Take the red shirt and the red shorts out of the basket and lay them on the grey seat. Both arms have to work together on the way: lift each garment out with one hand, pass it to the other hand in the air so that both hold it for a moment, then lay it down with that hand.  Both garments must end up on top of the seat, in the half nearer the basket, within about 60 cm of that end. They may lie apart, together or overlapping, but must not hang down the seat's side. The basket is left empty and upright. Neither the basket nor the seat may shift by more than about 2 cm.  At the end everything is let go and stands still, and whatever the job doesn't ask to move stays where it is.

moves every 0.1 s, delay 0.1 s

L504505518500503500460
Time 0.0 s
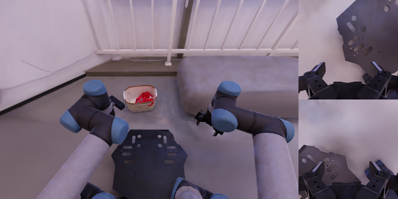C547 R570661341498600498573500432085 L446657343503600502576499435085

L508510536500506500460
L513516557500510501460
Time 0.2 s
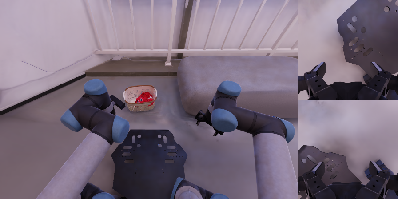C547 R570661341498600498573500432085 L447658347503600502574499433076

L515518564500511501460
L516520570499512501474
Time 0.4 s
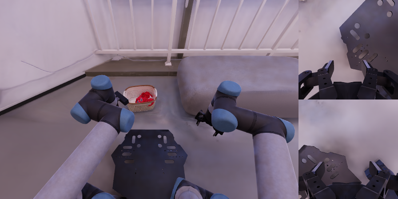C547 R570661341498600498573500432085 L450661357502600502570500429048

L516520571499512500485
L516520572499512500500
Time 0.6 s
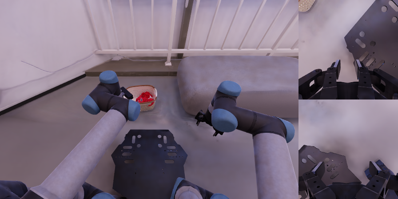C547 R570661341498600498573500432085 L453664367502600501566500425029

L516520572500512501500
L516521571500512501500
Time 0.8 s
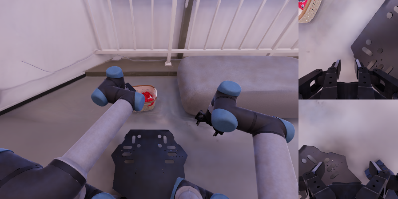C547 R570661341498600498573500432085 L457668384502600501558499419028

L516521571500512501500
L516521571499512500500
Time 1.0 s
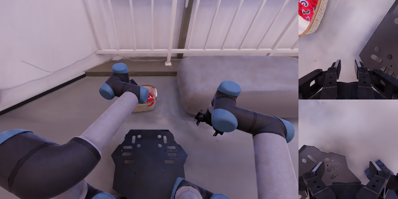C547 R570661341498600498573500432085 L460671397501600501552500414028

L516521571499513501500
L516522571499513501500
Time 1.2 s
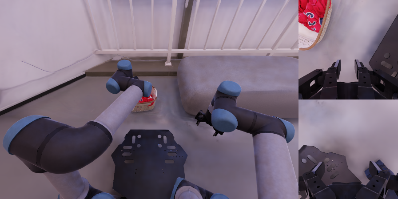C547 R570661341498600498573500432085 L464675410501600501545500411028

L515522571500512501500
L515522571499512500500
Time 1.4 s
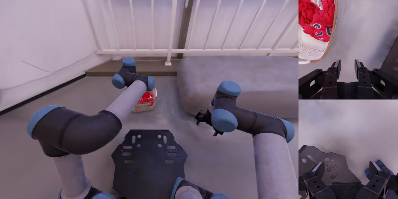C547 R570661341498600498573500432085 L467678423501600501537500407028

L515522571499512501500
L515522570499512501500
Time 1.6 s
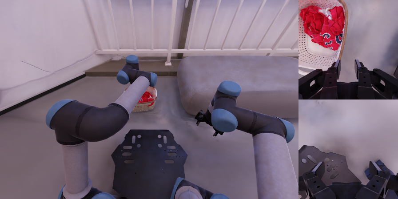C547 R570661341498600498573500432085 L471682436501600501530500405028

L515523569500512501500
L512520559499510500500
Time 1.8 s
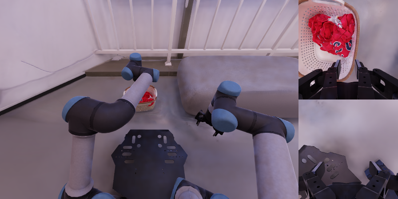C547 R570661341498600498573500432085 L474685450500600501522501403028

L510518549499509501500
L505511526499505501500
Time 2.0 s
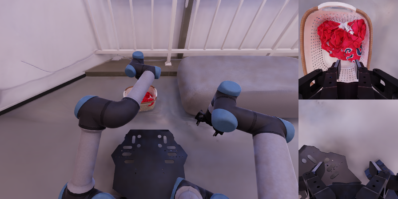C547 R570661341498600498573500432085 L477688460500600501516501401028

L501507510
L499503499
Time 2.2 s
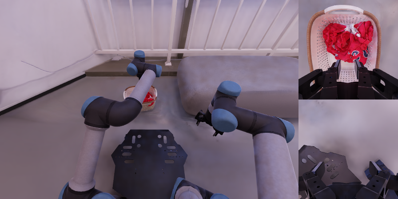C547 R570661341498600498573500432085 L478690465500600501513501401028

L499502499
L500502499
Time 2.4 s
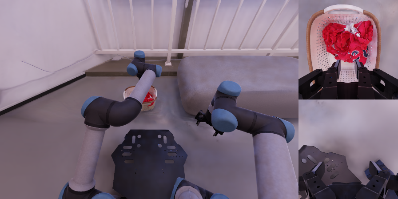C547 R570661341498600498573500432085 L478690465500600500513500401028

hold
hold
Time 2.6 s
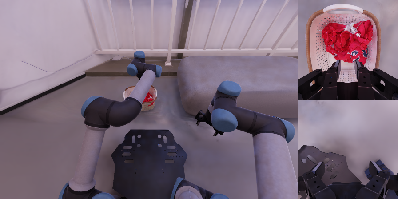C547 R570661341498600498573500432085 L478690465500600500513500401028

hold
L507519506
L513537512500501500500
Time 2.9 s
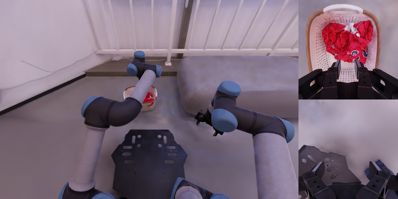C547 R570661341498600498573500432085 L478690465500600500513500401028

L519554518499502500500
L520558519
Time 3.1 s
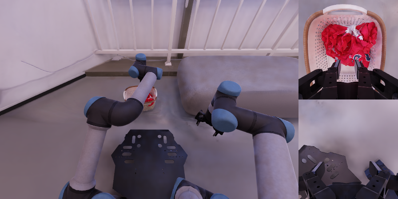C547 R570661341498600498573500432085 L480699468500600500512500401028

L516552514500502499500
L511543508
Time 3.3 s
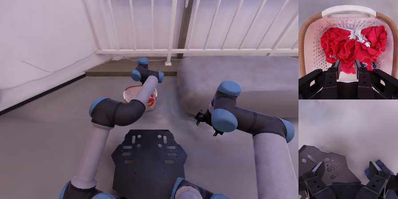C547 R570661341498600498573500432085 L483707470499600499511499401028

L505529503
L503525502
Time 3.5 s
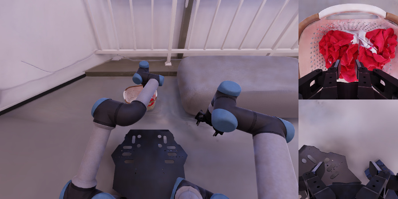C547 R570661341498600498573500432085 L485716472500600500510500401028

L502521500
L502521500
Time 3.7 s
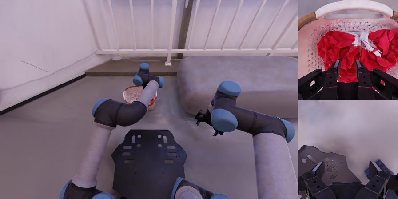C547 R570661341498600498573500432085 L485720472500600500510500401028

L501514499
L501507500
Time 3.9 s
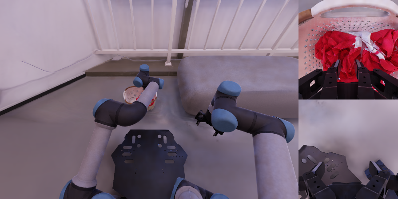C547 R570661341498600498573500432085 L485723472500600500510500400028

L501503499
hold
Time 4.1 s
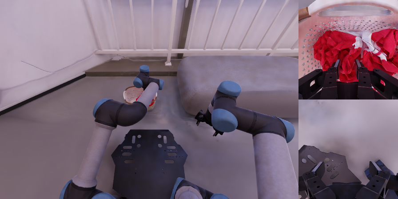C547 R570661341498600498573500432085 L485724472500600500510500400028

hold
hold
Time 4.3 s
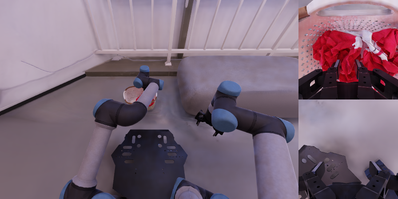C547 R570661341498600498573500432085 L485725472500600500510500400028

hold
hold
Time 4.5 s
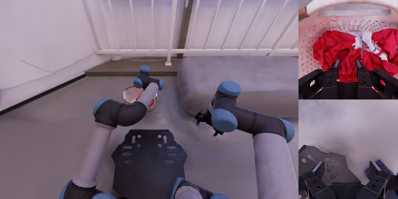C547 R570661341498600498573500432085 L485725472500600500510500400028

hold
hold
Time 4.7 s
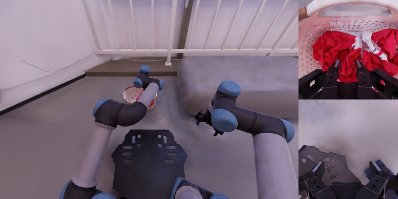C547 R570661341498600498573500432085 L485725472500600500510500400028

hold
hold
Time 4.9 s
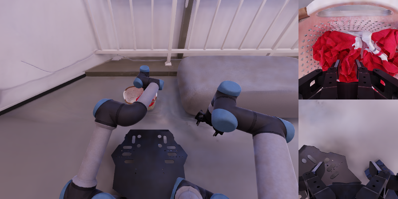C547 R570661341498600498573500432085 L485725472500600500510500400028

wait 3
L500499500500500500472
L500499500500500500472
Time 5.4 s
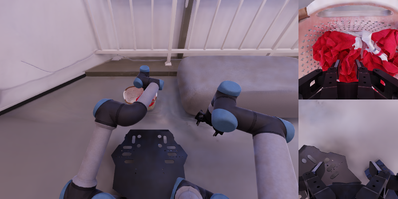C547 R570661341498600498573500432085 L486725472500600500510500400028

L500499499500500500473
L500499499500500500487
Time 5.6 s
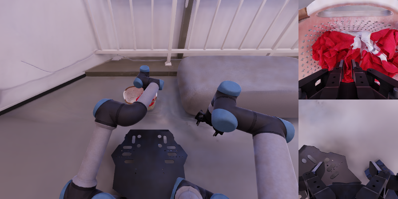C547 R570661341498600498573500432085 L486725472500600500510500400012

L500499499500500500489
L500499499500500500490
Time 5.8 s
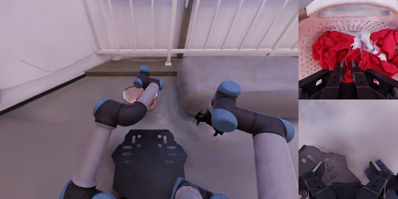C547 R570661341498600498573500432085 L486725472500600500510500400010

L500487501500500500490
L500475504
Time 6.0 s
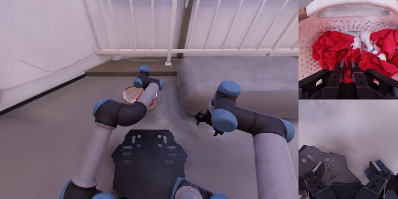C547 R570661341498600498573500432085 L486724472500600500510500400010

L500458505
L500450503
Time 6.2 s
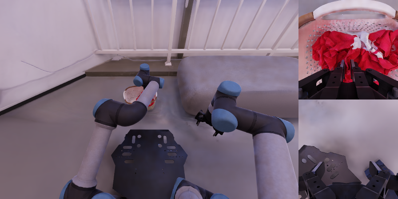C547 R570661341498600498573500432085 L486719473500600499510499400010

R490495515509492500500 L499438500
R479490531518484499500 L499430498
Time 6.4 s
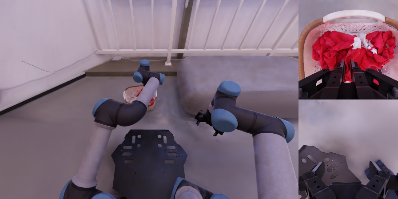C547 R570661342498600499574500433085 L486710473500600499510499400010

R470485543526478499500 L503425494500493500490
R469485544526477498500 L507425490500486500490
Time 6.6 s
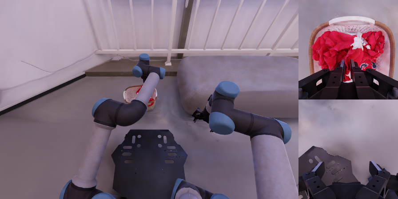C547 R566659348499599512581508442085 L486697472500600499511499401010

R468484544527477499500 L514440482500471500490
R468484545527476498500 L519454476501462500490
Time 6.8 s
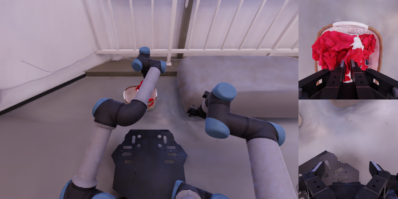C547 R562657355498597524587514453085 L487687471500600499518499402010

R468483544527477499500 L522465472501456500490
R468483544526476498500 L523465472501456500490
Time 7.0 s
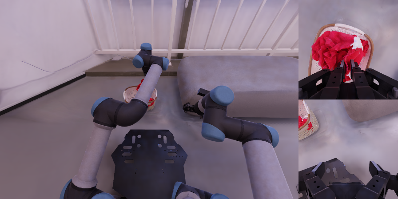C547 R555653365493590544594520474085 L491676466500600500546499411010

R467484544526477499500 L522467473500456500490
R467485544527476499500 L522468473500456500490
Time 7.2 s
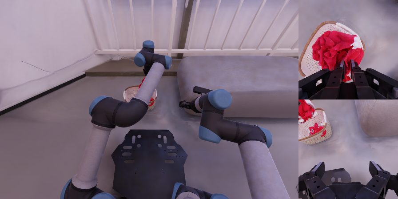C547 R549650374487581557597522491085 L495670460500600500569500428010

R467485544527477499500 L522469473500457501490
R468484543526476498500 L522469472500456501490
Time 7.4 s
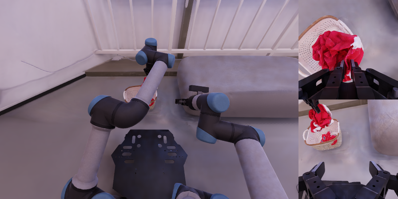C547 R543647382478571567597521510085 L499664456500600500586500450010

R467484544526477498500 L522468472500456500490
R467485543526477499500 L521468472500456500490
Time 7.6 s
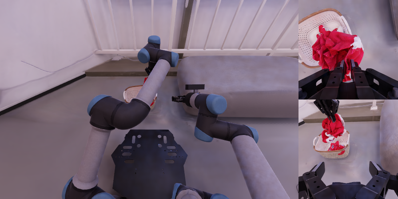C547 R538644390468559574595516527085 L503658450500600500597500476010

R469486541525478499500 L522469472500457500490
R472486538524479499500 L522469472500456500490
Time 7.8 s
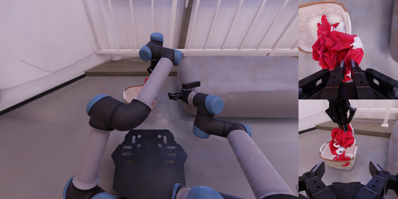C547 R533642396461550577591511539085 L506654447500600500600500497010

R483491523514487499500 L521469473500458500490
R492496510506495500500 L519471474500460500490
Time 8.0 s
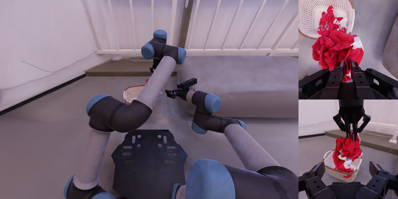C547 R527639405449536578584502555085 L511647440500600500595500531010

R499498500 L512482484500476500490
R499497501 L505492493500490500490
